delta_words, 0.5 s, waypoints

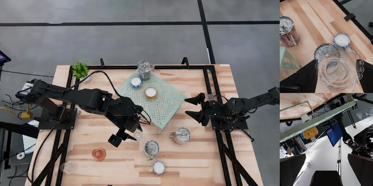R 224 718 264, -98 5 18, -19 -44 -88, 80. L -14 667 122, 59 71 -39, -55 0 -84, 38. Camera 934, 0 91 42, 100 0 0

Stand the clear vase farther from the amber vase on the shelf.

L right 73 away 80 ccw 22 close 38
